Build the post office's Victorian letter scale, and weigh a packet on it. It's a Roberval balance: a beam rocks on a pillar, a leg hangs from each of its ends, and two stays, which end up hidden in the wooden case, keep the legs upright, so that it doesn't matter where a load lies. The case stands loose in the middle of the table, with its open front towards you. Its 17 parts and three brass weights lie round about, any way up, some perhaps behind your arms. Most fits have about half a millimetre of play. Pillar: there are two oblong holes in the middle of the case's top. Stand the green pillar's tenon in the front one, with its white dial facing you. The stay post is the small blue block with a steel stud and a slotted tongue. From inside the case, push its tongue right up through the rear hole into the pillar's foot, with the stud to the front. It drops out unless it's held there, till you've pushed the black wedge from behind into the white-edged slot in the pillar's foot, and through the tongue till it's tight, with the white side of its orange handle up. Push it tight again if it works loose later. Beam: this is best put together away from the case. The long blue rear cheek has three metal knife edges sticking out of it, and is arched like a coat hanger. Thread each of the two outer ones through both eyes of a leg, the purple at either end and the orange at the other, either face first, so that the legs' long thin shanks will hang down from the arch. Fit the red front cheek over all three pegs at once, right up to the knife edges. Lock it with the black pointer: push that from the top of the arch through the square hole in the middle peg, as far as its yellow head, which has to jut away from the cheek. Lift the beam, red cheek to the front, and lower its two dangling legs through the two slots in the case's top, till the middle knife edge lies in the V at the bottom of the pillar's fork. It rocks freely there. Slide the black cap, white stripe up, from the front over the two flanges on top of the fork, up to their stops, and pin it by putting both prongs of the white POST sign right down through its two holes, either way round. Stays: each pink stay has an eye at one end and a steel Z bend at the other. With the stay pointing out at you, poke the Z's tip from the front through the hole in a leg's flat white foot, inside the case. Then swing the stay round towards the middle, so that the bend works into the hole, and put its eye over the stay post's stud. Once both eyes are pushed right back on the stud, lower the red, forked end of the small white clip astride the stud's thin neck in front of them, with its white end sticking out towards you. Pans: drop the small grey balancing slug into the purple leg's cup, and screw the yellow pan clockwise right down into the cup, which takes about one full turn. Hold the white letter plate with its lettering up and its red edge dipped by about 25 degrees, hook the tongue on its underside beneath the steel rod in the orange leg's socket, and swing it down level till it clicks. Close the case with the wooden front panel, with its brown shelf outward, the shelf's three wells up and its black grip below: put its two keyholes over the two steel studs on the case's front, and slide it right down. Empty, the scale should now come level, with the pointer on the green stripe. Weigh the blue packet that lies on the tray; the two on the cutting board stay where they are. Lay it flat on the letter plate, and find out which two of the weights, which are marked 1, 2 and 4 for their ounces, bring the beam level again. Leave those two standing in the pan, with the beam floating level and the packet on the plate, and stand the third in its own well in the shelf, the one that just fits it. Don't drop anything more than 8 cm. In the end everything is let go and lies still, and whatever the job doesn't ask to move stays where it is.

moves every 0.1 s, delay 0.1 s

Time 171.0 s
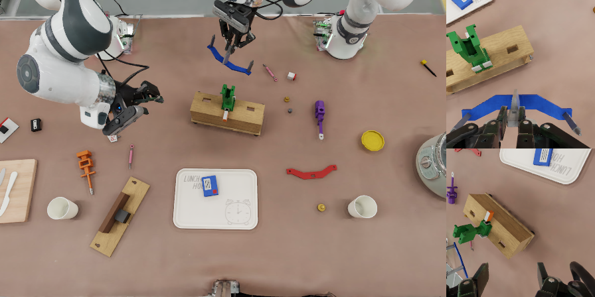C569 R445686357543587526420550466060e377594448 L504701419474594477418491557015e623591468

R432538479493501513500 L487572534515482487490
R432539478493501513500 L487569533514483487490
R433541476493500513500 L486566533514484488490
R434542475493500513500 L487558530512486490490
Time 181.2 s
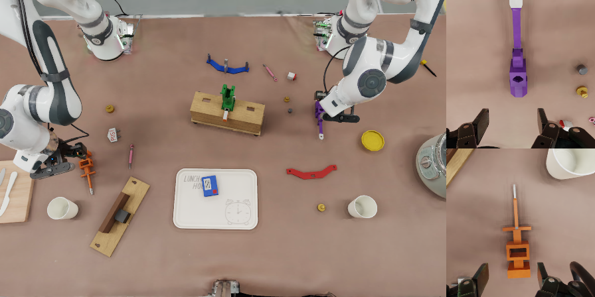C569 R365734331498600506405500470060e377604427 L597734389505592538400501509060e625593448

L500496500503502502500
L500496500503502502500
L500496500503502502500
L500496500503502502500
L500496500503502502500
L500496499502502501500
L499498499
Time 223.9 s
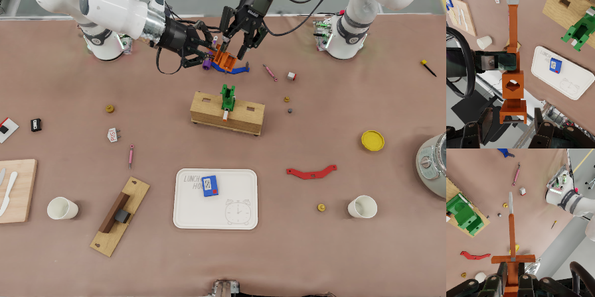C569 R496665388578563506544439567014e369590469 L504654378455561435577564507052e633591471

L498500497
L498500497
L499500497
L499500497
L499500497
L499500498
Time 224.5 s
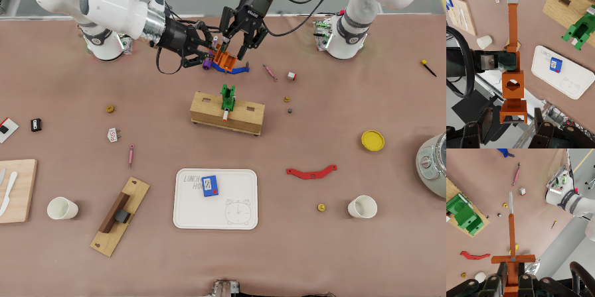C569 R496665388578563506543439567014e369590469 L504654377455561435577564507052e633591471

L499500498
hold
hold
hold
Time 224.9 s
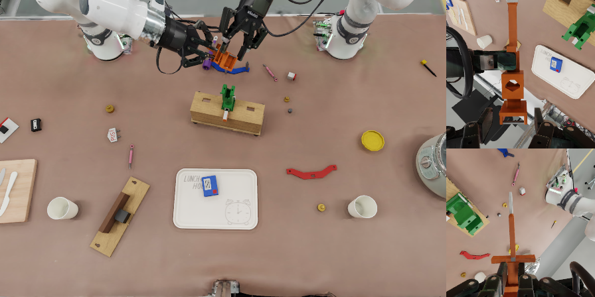C569 R496665388578563506543439567014e369590469 L504654377455561434577564507052e633591471

L498501498500499499500
L498503496
L497504495
L498505494500499498500
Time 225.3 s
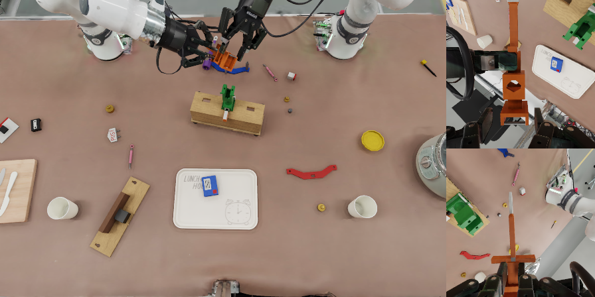C569 R496665388578563506543439567014e369590469 L503655377455561434577564507052e632591471

L499504495
L499502497
L500500498
hold
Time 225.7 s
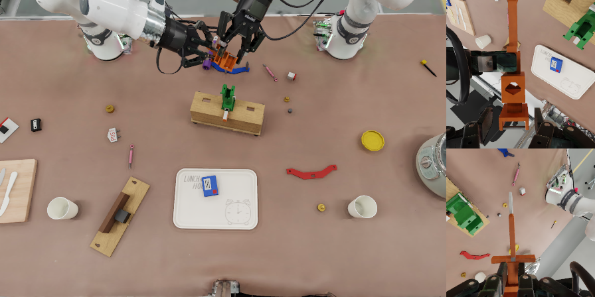C569 R496665388578563506543439567014e369590469 L502656375456561434577563507052e630591470

L502499499
L503500499
L503500500
L503500500
L503500500
L503500500
L503500500
L502500500
hold
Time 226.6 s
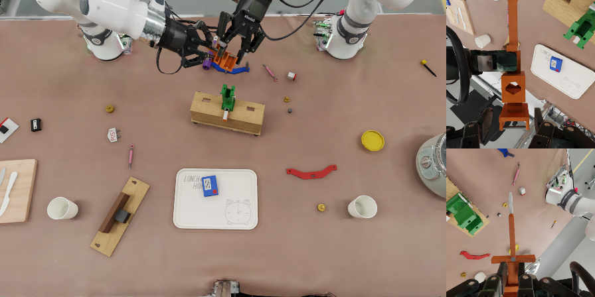C569 R496665388578563506543439567014e369590469 L502656375457561434578563507052e630591469

hold
L501499500499500500460
L501499500499500500460
L501499500500499500460
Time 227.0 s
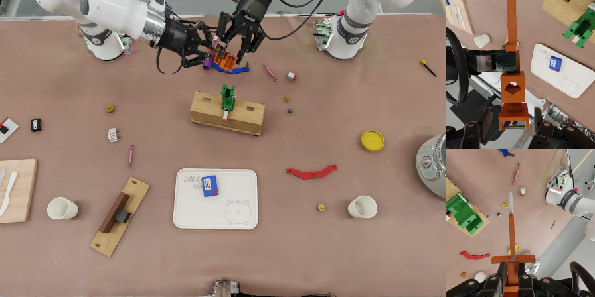C569 R496665388578563506543439567014e369590469 L502656375457561434578562507036e630591470

L501499501500499500464
L501499501500499500466
L501499501500499501466
L501499501500500501466
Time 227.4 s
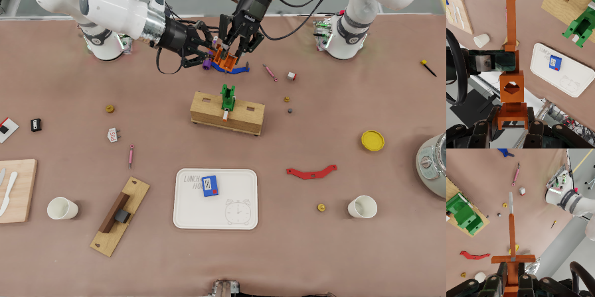C569 R496665388578563506543439567014e370590469 L502656375457561434578562507035e630591470

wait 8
R500501501500500500514
R500501501500500500512
R500501501500500500512
R500501501500500500505
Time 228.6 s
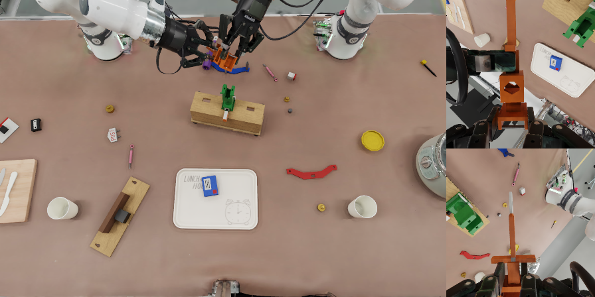C569 R496665388578563506543439567023e370590469 L502656375457561434578563507035e630591470

hold
hold
hold
hold
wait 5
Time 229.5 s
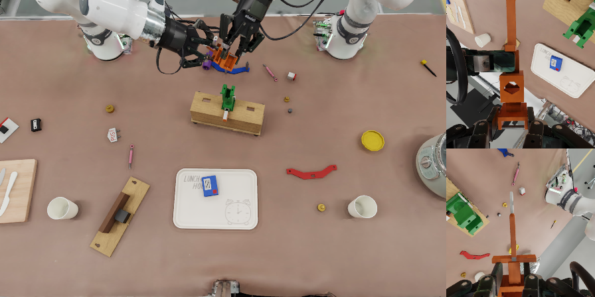C569 R496664388578562506543439566026e369590469 L503656375457561434577563507035e630591470

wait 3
R495497500
R491494499
R485489499
R479484498
R471480498499499500500
R464477498499498501500
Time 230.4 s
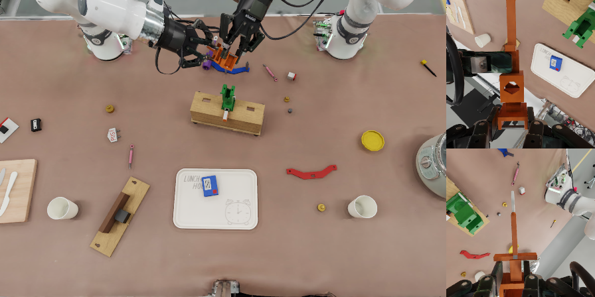C569 R495663388578562506543439566026e369590469 L503656375457561434578563507035e631591470

R458483497496493502500 L501508505502501497490
R454490496493488503500 L503517511504503495490
R449502495490482504500 L506531521508505492490
R447510493488478506500 L509542530511507490490
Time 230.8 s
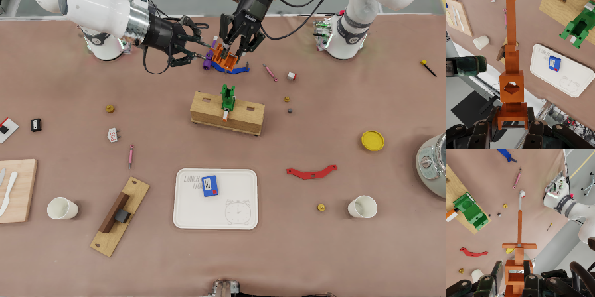C569 R487659386578562510537441572026e365590471 L503658377457562435580560505035e631591470

R444515492486474506500 L513553538513509487490
R443515490485472507500 L516560544515510485490
R444515488484471507500 L518564549516511483490
R445516485484470507500 L519565551516512483490
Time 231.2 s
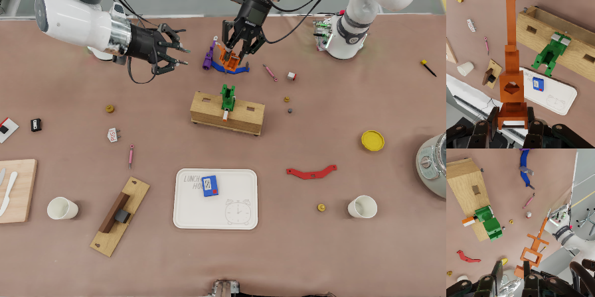C569 R472664385571567521518454587026e363591470 L506673387460575447587548503035e632591469

R446518483484470507500 L518565552517512483490
R446520481485470508500 L518566551517512483490
R446521480485470509500 L516567550517512482490
R445521479485470509500 L514569549517512482490
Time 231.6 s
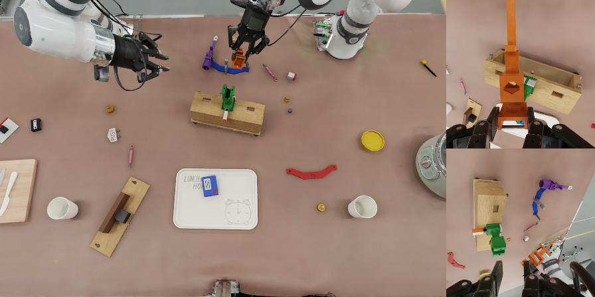C569 R457668383561574530490470595026e363591467 L512692402469588464595532497034e632591467

R445521479485470509500 L512571549517512482490
R444520480485470509500 L511572548517513482490
R442520480485470509500 L510568545516512482490
R441519481484470509500 L509564542516511483490
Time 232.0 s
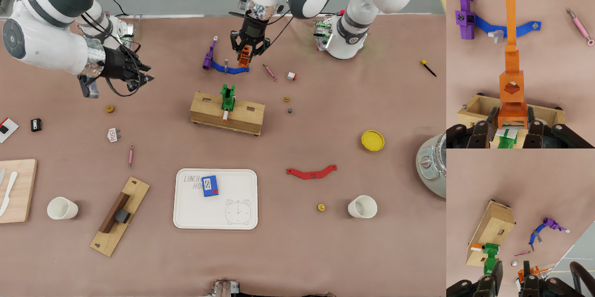C569 R443675379547582534462484591026e365591463 L517711416482597482598516487034e627591464

R441518481484471509500 L507556537514509485490
R440517482485471508500 L505549532512508487490
R440517483485471508500 L501542523509505490490
R439518483485471508500 L498537516507503492490
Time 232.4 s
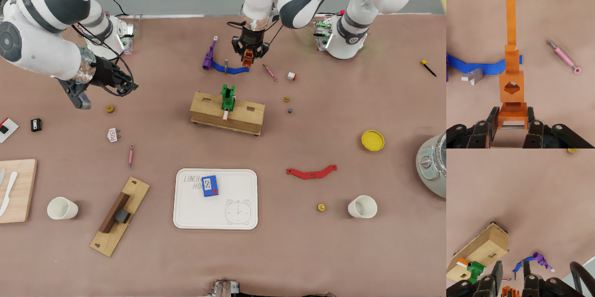C569 R428680375532590531436496577026e365591462 L522726427494600494597504478034e617592462

R439519484485471509500 L496531510506501495490
R439519485484471508500 L494526507504500497490
R440518486483471507500 L492518505503500498490
R439517488483471507500 L492512504503499499490
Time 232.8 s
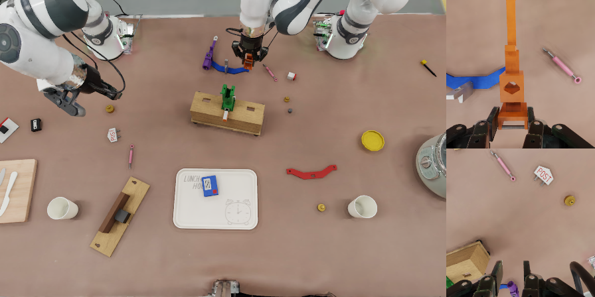C569 R411688369516596524413502549026e364591463 L523735429500600497597500475034e610594460

R441513491483472506500e482500527 L492508504
R444511493484473505500e480500530 L492506504
R449508495485476505500 L493506504
R454506496486479505500 L493507504
